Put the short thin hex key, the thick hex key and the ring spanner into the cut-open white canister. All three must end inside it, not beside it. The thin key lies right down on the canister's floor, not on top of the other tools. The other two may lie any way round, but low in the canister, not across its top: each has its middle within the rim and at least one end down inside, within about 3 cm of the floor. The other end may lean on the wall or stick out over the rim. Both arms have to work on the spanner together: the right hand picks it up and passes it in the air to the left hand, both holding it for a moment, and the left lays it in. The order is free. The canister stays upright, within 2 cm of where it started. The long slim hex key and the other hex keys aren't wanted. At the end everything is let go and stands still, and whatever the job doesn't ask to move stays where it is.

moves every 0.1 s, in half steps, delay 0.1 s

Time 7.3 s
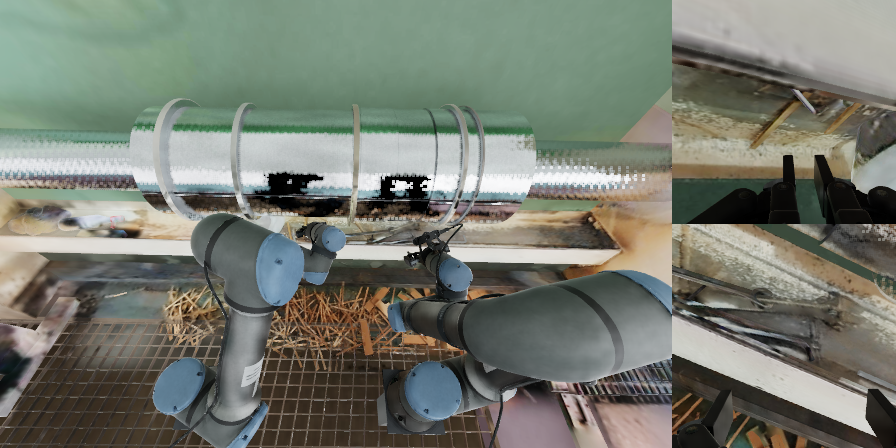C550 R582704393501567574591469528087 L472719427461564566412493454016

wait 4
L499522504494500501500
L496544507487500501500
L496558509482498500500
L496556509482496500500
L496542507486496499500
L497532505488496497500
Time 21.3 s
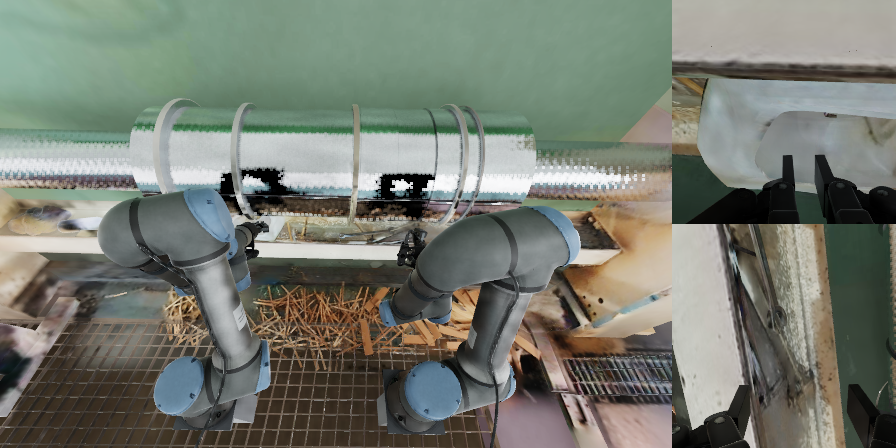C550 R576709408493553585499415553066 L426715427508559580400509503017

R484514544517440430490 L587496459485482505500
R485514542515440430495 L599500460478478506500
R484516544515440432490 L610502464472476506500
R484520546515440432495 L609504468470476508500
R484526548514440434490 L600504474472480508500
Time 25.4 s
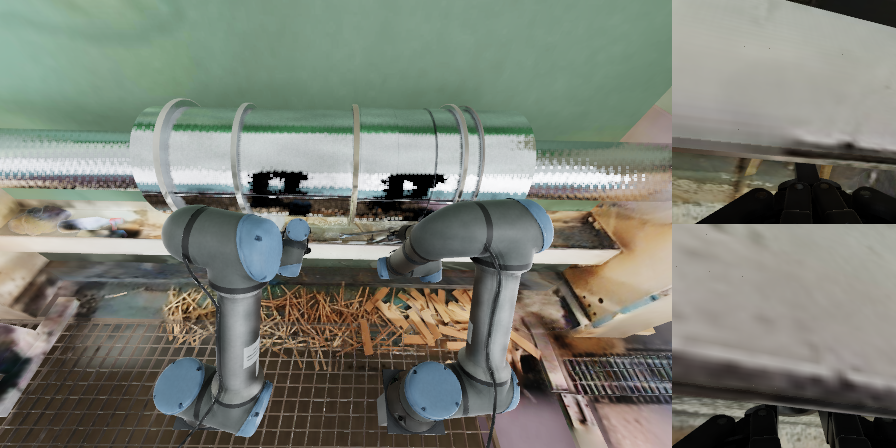C550 R567733433475575562407500463028 L459731428483581556403497474000

L499510494
L499510494
L497510493
L499502496502502502500
L499496496507502504500
L498490498511502504500
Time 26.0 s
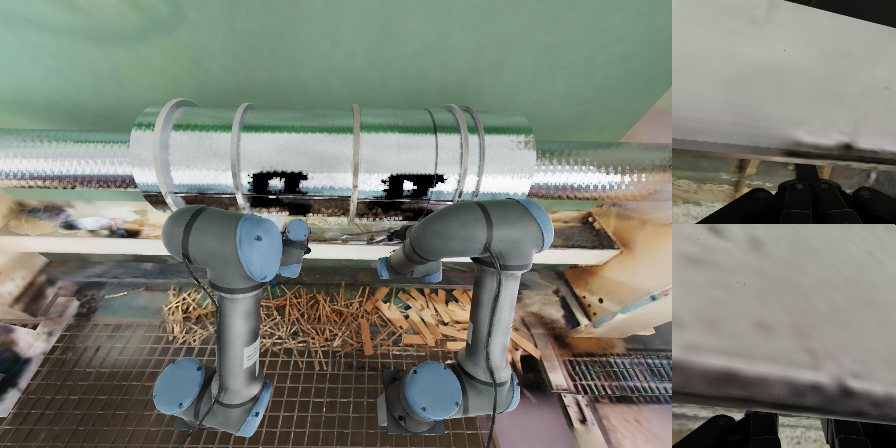C550 R567733433476575561407500463028 L459731428482580557403496475000

L498488498511500504500
L498494498505500503521
L500498498502500500521
L500504498500500500521
L500504498500500500508
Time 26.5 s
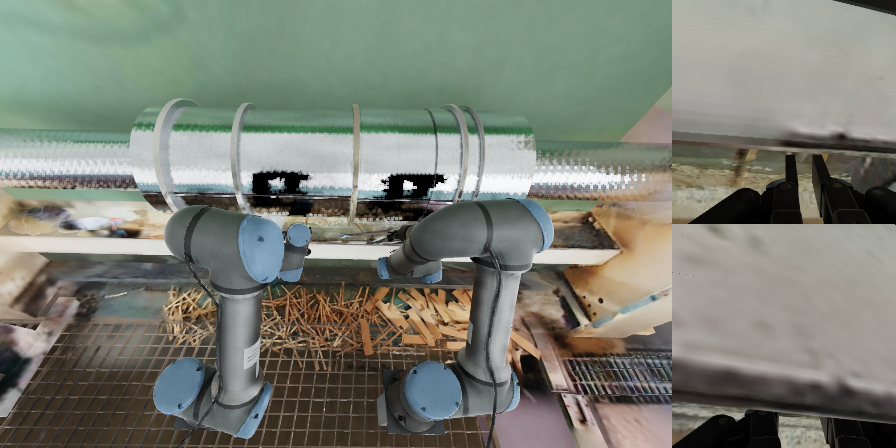C550 R567733433476575561407500463028 L459729428481576562403496475021

L498504498
L498504498
L498504498
hold
hold
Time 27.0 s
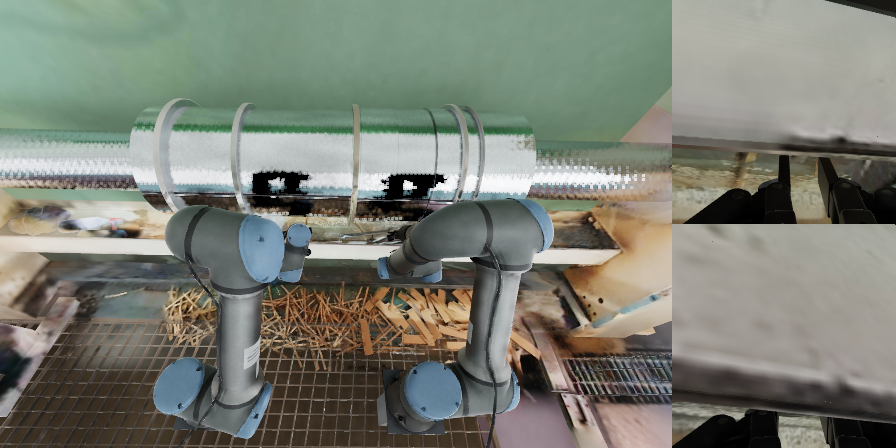C550 R567733433476575561407500463028 L459729428481576562403496475021

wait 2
L500512500494500499500
L502522500489500496500
L502524500489500496500
L502518500491500496500
L500512500
L500508502
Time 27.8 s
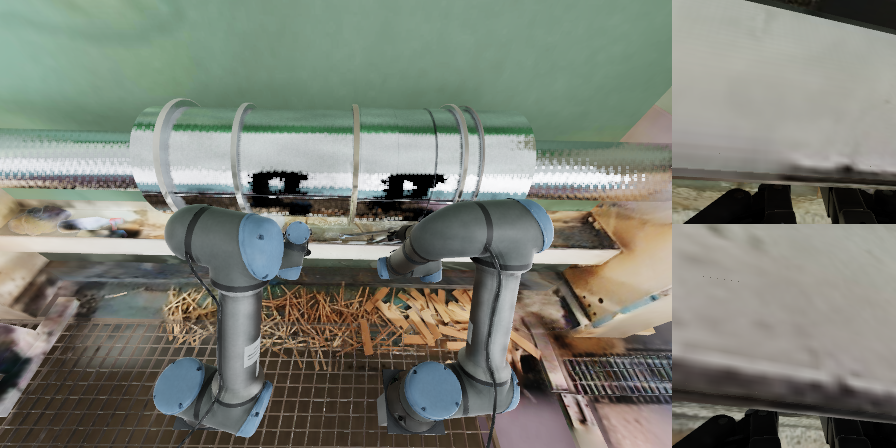C550 R567733433476575561407500463028 L459733427483581556403497475021

L500502502498500500479
L500502500498500500479
L500502500498500500479
L500502500500498500489
L500502500500498500490
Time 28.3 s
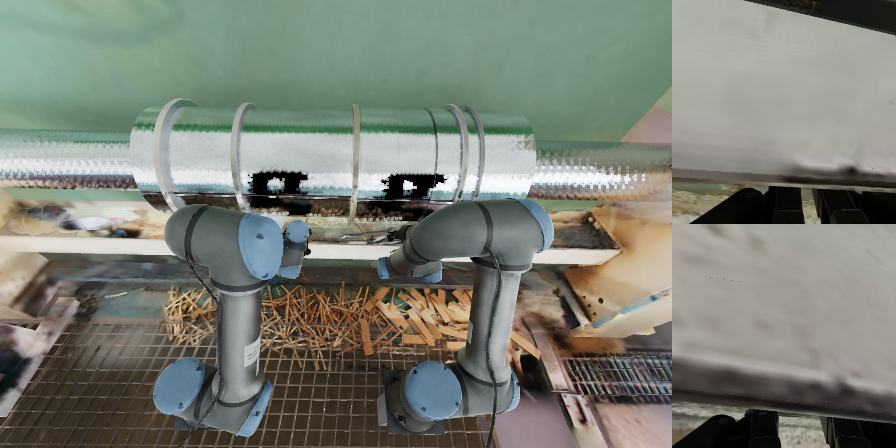C550 R567733433476575561407500463028 L459734428483581556403497475010

L500502500500500500490
hold
hold
hold
hold
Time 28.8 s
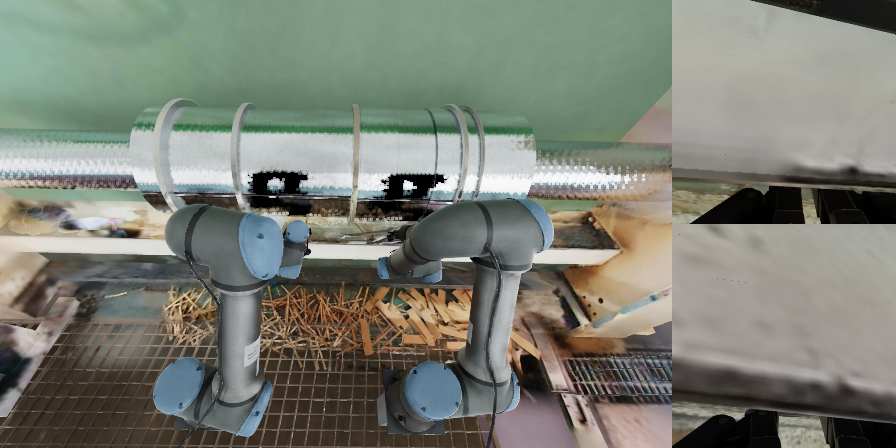C550 R567733433476575561407500463028 L459734428483581556403497475010

L498500500500498500490
L498496502502498498490
L497492505506496499490
L498488508509496498490
L496486509511496496490
L496482509513498497490
L494478511515500495490
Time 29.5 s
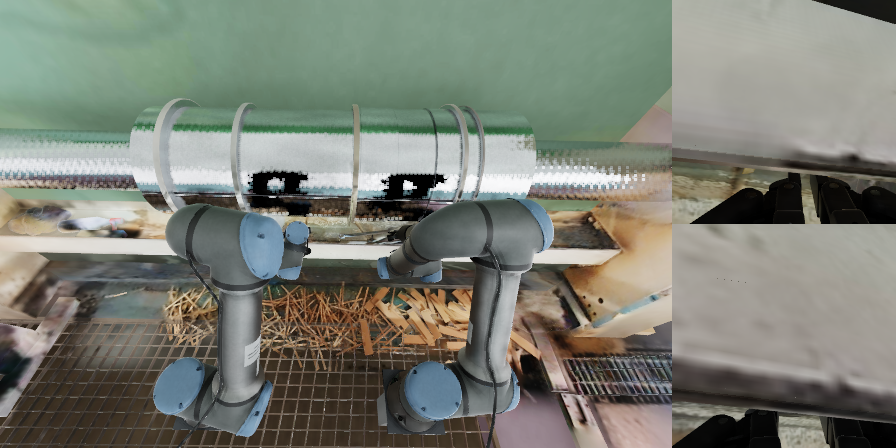C550 R567733433476575561407500463028 L459732429483578560404500472010

L494476511515500495490
L492470509517500496490
L492464509519500496491
L491458502521500496491
L490458500521498496491
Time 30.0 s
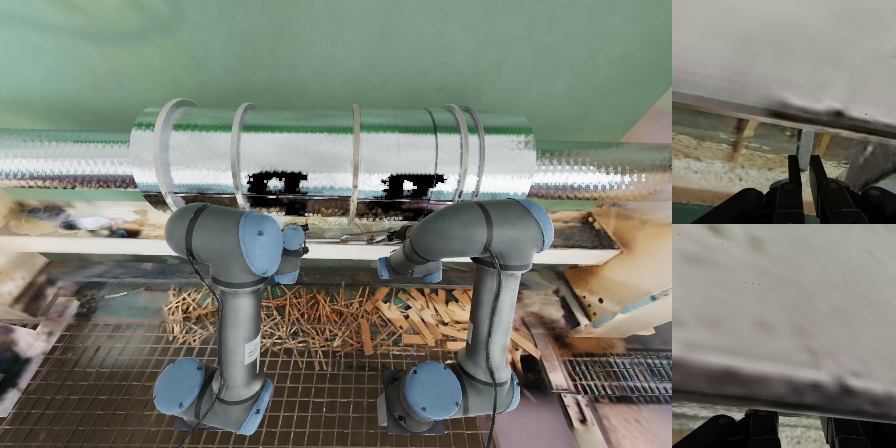C550 R567733433476575561407500463028 L457725431485570569404507473009

L491456492519498498491
L490456492518496500491
L491456486516496499491
L491458486516494499491
L496470489510496500491
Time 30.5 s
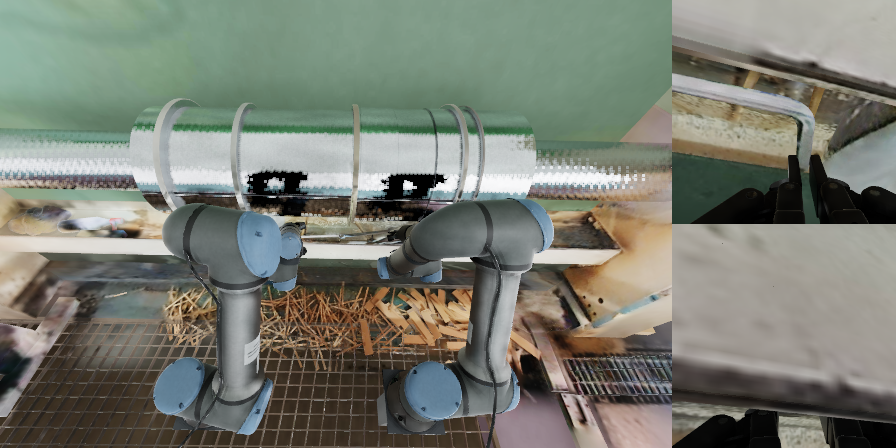C550 R567733433476575561407500463028 L455716429484560579405513471009

L499484496
L502494500
L500494502
L500494502
L500494502
L502496500
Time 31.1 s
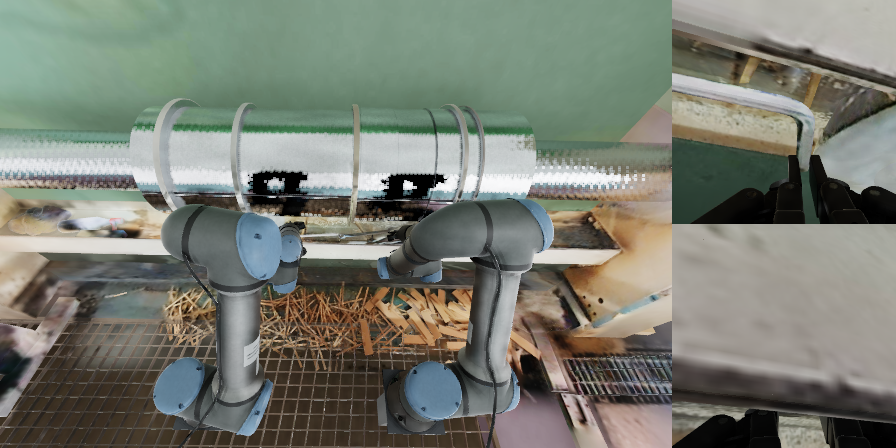C550 R567733433476575561407500463028 L454715428483558580405513471009

hold
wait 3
L476492499502504502491
L450486495503506507491
L413488496504508509491
L398494497506508510491
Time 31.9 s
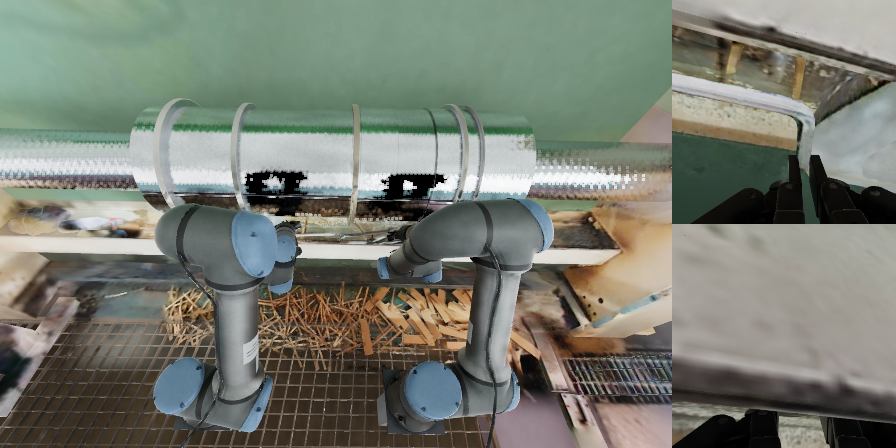C550 R567733433476575561407500463028 L447712428484556581404510474009

L384500497509508504491
L384506496511506498491
R500496500 L384512499506506493491
R498494498502500500490 L385512502498506491491
R498490498504500501490 L385508504493506494491
